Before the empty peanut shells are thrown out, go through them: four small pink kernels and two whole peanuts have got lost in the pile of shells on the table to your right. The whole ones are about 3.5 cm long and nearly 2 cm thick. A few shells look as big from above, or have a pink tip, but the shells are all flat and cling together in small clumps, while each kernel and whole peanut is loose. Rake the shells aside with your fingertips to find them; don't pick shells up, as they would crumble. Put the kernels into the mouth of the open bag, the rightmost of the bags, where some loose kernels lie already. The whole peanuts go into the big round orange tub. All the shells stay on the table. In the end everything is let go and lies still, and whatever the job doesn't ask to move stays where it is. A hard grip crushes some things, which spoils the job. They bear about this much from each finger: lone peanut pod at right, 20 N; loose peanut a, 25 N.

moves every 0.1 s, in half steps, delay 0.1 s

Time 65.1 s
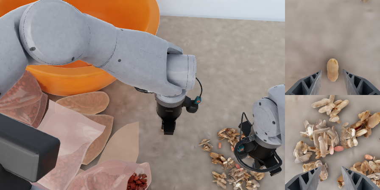C556 R571704333500600500461500592026e574592273 L517711363500600501495501400028e460596344

L499514498e510504493
L498506501501500502495
L498502501500500500495
L497502499498500501490
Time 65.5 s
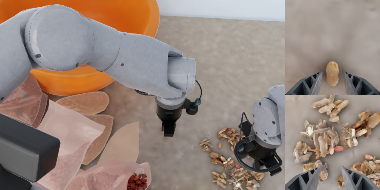C556 R571704333500600500461500592026e574592273 L517713362500600500495500400025e462597343

L498502501500500500490
L499502503500500500490
L497502499500500500492
L498502501500500500495
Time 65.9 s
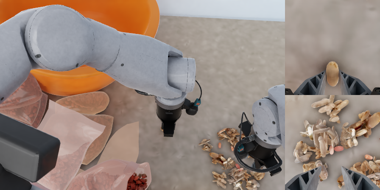C556 R571704333500600500461500592026e574592273 L517713362500600500495500400016e462597343

L498502501500500500495
L498502501500500500505
hold
L498480501
L498458501
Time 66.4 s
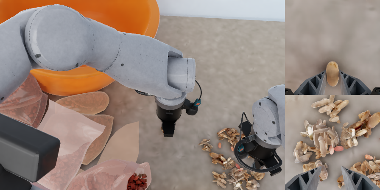C556 R571704333500600500461500592026e574592273 L516713362500600500495500400016e462596343

L505444503
L506446505
L503468503
L503484501
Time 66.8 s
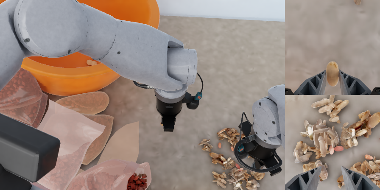C556 R571704333500600500461500592026e574592273 L516704362500600500495500400016e460590344

L502494499
L503496501
L503496501
L503496501
L503496501
hold
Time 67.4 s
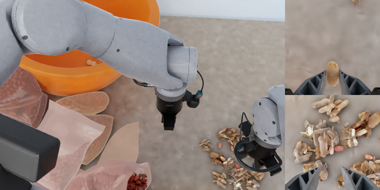C556 R571704333500600500461500592026e574592273 L516703362500600500495500400016e460588344

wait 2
L498488507e496492501
L490458528e489470504
L478418555e478442505
L462378579505498503500e466414505
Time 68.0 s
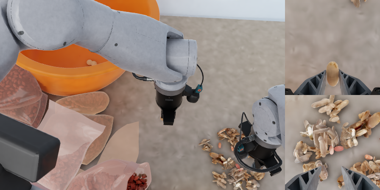C556 R571704333500600500461500592026e574592273 L515697365500600499495499400016e458584344

L450346587507496502500e455394497
L441322578504496501500e445384486
L433310565504494501500e438382476
L430312545504492499500e433388467
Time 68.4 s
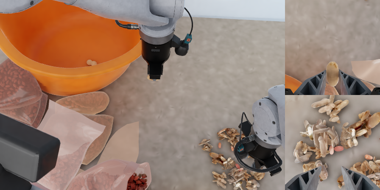C556 R571704333500600500461500592026e574592273 L505666379498600500497500400016e449564343

L433328526501492497500e435402460
L438352511499492498500e441420458
L450388501499494498500e453442465
L468432498e469464476
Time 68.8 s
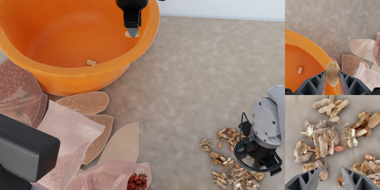C556 R571704333500600500461500592026e574592273 L492634383499600500502500400016e438547336

L485474500e486484490
L494496500
L496502501
hold
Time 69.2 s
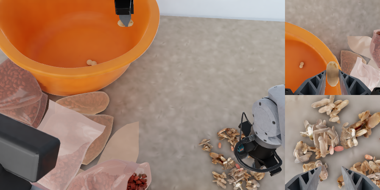C556 R571704333500600500461500592026e574592273 L490628383500600500502500400016e434543334

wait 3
L496512508499498498500e498506507
L489540533497496497500e499524523
L474580563494494495500e501550548
L454622588494492495500e499576563
L430656598494490495500e495596571
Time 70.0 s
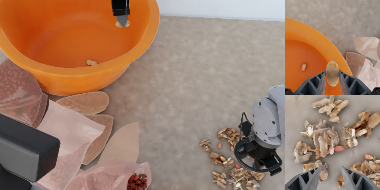C556 R571704333500600500461500592026e574592273 L487638392503600498504498400016e434550340

L407682597497490497500e493614569
L383696588498490501500e488624561
L366698568500492506500e482628550
L362684548502494508500e480622536
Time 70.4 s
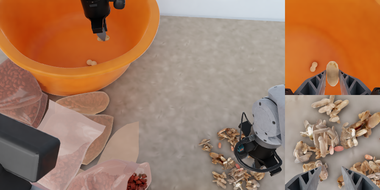C556 R571704333500600500461500592026e574592273 L468673411506600498509498400016e433571352

L374656527501496508500e479606521
L395616514501498510500e481584512
L435572506502500506500e487552506
L473530502e494520502
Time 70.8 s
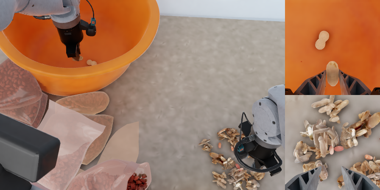C556 R571704333500600500461500592026e574592273 L446701417501600500511500401016e429590357

L492506502
hold
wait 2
L498508501
L500516500
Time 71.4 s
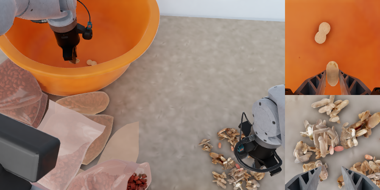C556 R571704333500600500461500592026e574592273 L444703417500600500511500401016e429593357

L499520498
L504520499
L504520499
L506520498
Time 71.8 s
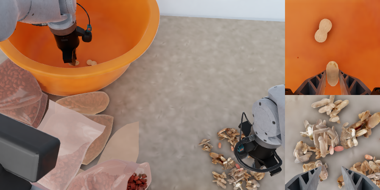C556 R571704333500600500461500592026e574592273 L443707417500600500511500401016e429596357

L506512498500500500514
L506504498500500500513
L506500498500500500508
L506500498
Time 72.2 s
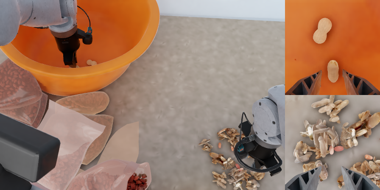C556 R571704333500600500461500592026e574592273 L443709417500600500511500401028e429598357

L506500498
hold
L502488499
L503476501
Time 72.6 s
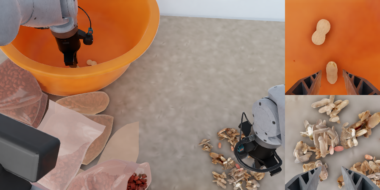C556 R571704333500600500461500592026e574592273 L444708417500600500511500401028e429597357

L499470504
L496472501
L494484500
L494494502
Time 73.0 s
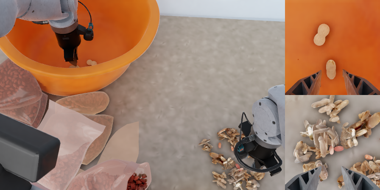C556 R571704333500600500461500592026e574592273 L445704417500600500511500401028e429593357

L492500501
L492500501
L494500502
L494500502
L496500501
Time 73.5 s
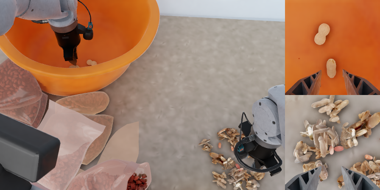C556 R571704333500600500461500592026e574592273 L444703417500600500511500401028e429592357

hold
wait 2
L510488499e502492499
L541454497499500496500e510468497
L587406491498498492500e520436491
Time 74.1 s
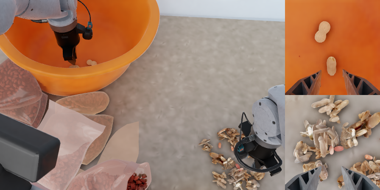C556 R571704333500600500461500592026e574592273 L445701417499600500512500401028e429590356

L624360482499498490500e527404481
L642328465499502490500e530384469
L642308444500504494500e529372453
L631302423503504497500e524368438
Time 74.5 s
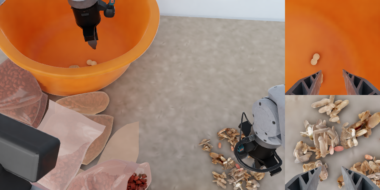C556 R571704333500600500461500592026e574592273 L467674411504600497514497401028e434572352

L609310407502506499500e519374427
L584330400503506503500e513390420
L559362408506504505500e507410424
L540398420506504505500e503432436
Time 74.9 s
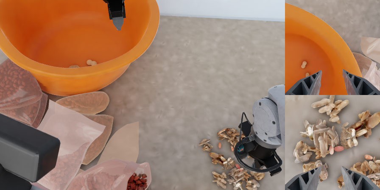C556 R571704333500600500461500592026e574592273 L485639393502600498513498401028e437550339

L522440449503504503500e501460458
L511476475e503484482
L504496492
L503500497
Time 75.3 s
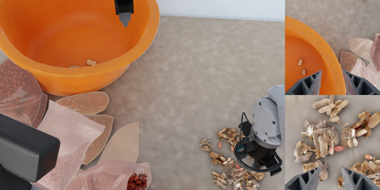C556 R571704333500600500461500592026e574592273 L489628384500600500511500401028e437542332

L503498497
L503498497
L503498497
L503500497
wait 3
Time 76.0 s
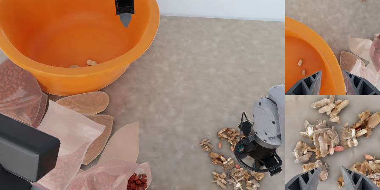C556 R571704333500600500461500592026e574593273 L489628384500600500511500401028e437542331

hold
R501510502500504500494
R501520502500506500494
R501524502500504500489
R501522502500502500492
R501518502500502500495
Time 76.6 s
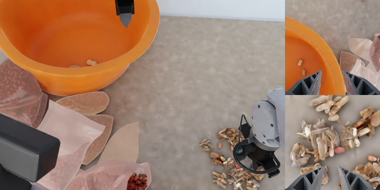C556 R571708333500600500463500593017e574594274 L489628384500600500511500401028e437542331

R498518501
R499518503
R499518503
R496514499
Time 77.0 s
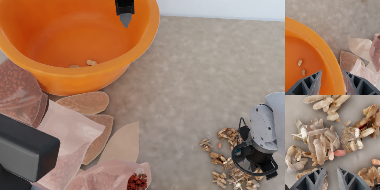C556 R571711333500600500464500593014e573596275 L489628384500600500511500401028e437542331

R492508496500502500500
R492504494
R489502491500504500500
R491502490500504500504
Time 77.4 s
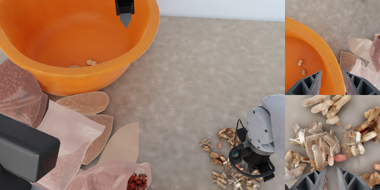C556 R570713332500600500465500594014e573597275 L489628384500600500511500401028e437542331

R491502490500504500500
R494500495500502500491
R497500499500500500490
R500500500500500500493
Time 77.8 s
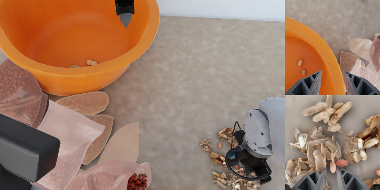C556 R568713331500600500467500594009e573597274 L489628384500600500511500401028e437542331

R500500500500500500495
R500500500500500500495
R500500500500500500495
R500488500500500500504
R500476500
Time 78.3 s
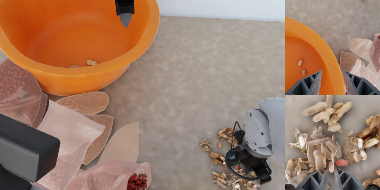C556 R568713331500600500467500594006e574596274 L489628384500600500511500401028e437542331

R501468502
R501472502
R501472502
R501470502
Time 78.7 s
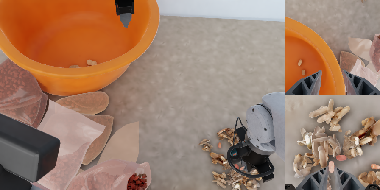C556 R568708331500600499467501594006e574594272 L489628384500600500511500401028e437542331

R501468504
R501476504
R501488504
hold
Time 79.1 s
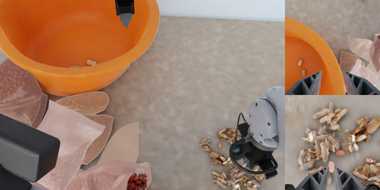C556 R568703331500600500467500594006e575591270 L489628384500600500511500401028e437542331

hold
hold
R480502502504504505500e501502497
R425508503507512517500e502506493
R362510502510520530500e503514491
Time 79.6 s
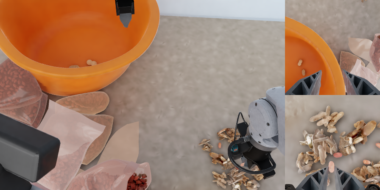C556 R564703332497600502470497595006e575592270 L489628384500600500511500401028e437542331

R315504492509528541500e505520488
R296492479504534547500e505522484
R299478463499538544500e505522482
R322468449493536536500e505520482
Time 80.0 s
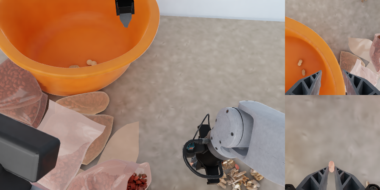C556 R528702330470595512495487599006e576595267 L489628384500600500511500401028e437542331

R353466440488528529500e503518484
R393470446488520521500e504516486
R437480461491512511500e503510489
R476492483497504505500e501504496
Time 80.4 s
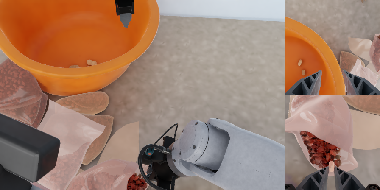C556 R501696320456589512517495598006e577598265 L489628384500600500511500401028e437542331

R494500495
hold
hold
hold
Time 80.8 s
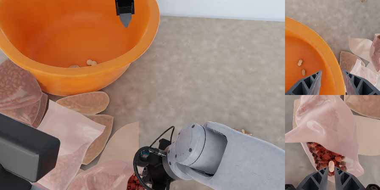C556 R499695319455588512518496598006e577599265 L489628384500600500511500401028e437542331

R496510501
R492520502
R488528502498496501500
R486530502
R488528502
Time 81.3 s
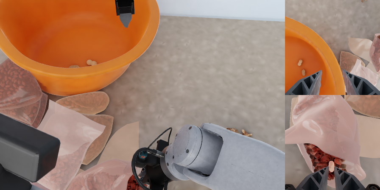C556 R498699320454588512517496598006e576600267 L489628384500600500511500401028e437542331

R488526502500496500500
R494516500
R494512500
R494512500
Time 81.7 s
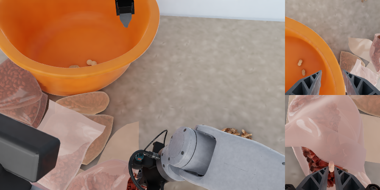C556 R496702320454588511515496599006e574603270 L489628384500600500511500401028e437542331

R496510499499500498514
R498504501499500498511
R500502500500500500507
hold
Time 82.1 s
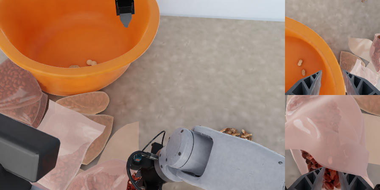C556 R496704320454588511515496599017e574603271 L489628384500600500511500401028e437542331

hold
hold
R506490498
R512480498
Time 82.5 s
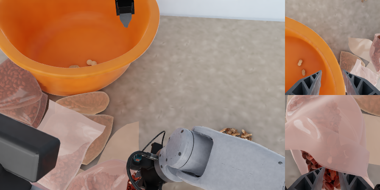C556 R496703320454588511515496599017e574603271 L489628384500600500511500401028e437542331

R514472498
R512478498
R512478498
R514476498
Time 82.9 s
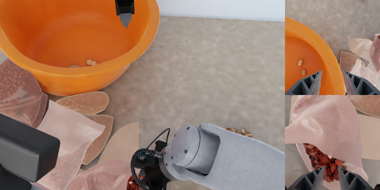C556 R498699320454588511515496599017e575601268 L489628384500600500511500401028e437542331

R514472498
R510480499
R504490501
hold
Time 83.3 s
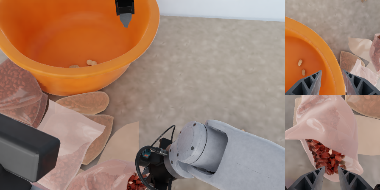C556 R500695319454588511516496599017e576598265 L489628384500600500511500401028e437542331

hold
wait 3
R510504505497504499500e501498502
R540516519493518492500e499496504
R580532535487534485500e497490511
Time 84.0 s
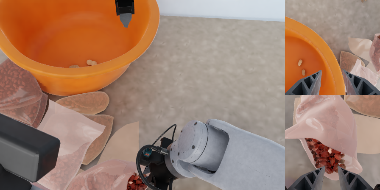C556 R502696320456589511519497598017e576598265 L489628384500600500511500401028e437542331

R617540545481546479500e497486516
R650542551479558473500e494482521
R669534551478564471500e495480523
R679522542478566471500e493478523
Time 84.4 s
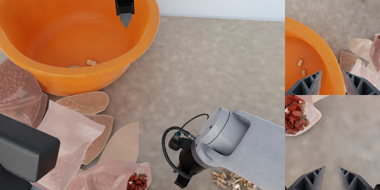C556 R527703328473596510553506585017e576595268 L489628384500600500511500401028e437542331

R675506535481564473500e492476521
R663494524483558474500e492478519
R638484517487550479500e493480517
R602482512491538484500e494484514
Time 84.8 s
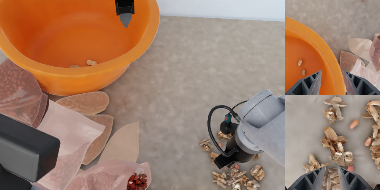C556 R560704333494600503585504552017e575591271 L489628384500600500511500401028e437542331

R561486508494522489500e497490509
R525494505498508494500e497496505
R507498502
hold
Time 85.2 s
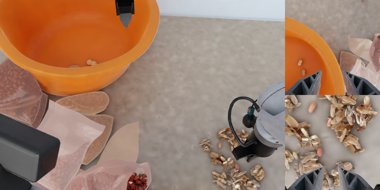C556 R571702334500600500592500540017e574589273 L489628384500600500511500401028e437542331

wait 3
R499512498500494500500
R499524498500490500500
R499530496500488500500
R497528497500488500500
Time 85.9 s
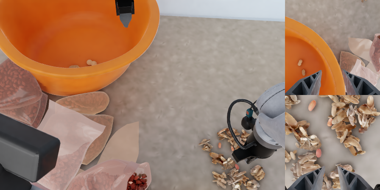C556 R571705334500600500590500544017e573590274 L489628384500600500511500401028e437542331

R497526497500494500500e492502519
R499524498e492502519
R504522499
R501522502
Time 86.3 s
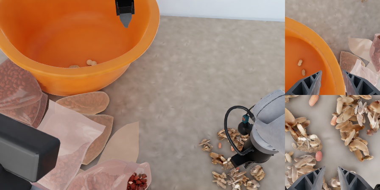C556 R571710333500600500588500547017e572591277 L489628384500600500511500401028e437542331

R498518492498496501500
R496512489500492500500
R492506488500496500500
R488502489
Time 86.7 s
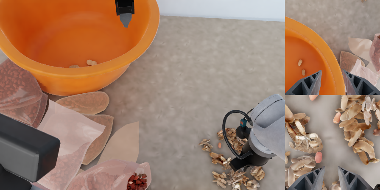C556 R570713332501600500587499550017e572592278 L489628384500600500511500401028e437542331

R485500492501504502500
R482500495
R484500497500504500500
R485500499500506500500
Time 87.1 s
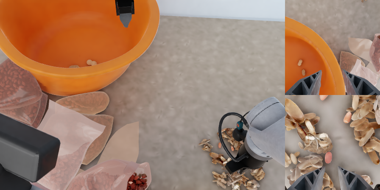C556 R567713331500600500588500548017e572592277 L489628384500600500511500401028e437542331

R489500506501508502500
R494502508501510502500e494496514
R498502513500510500500e491494518
R499500517499508498500
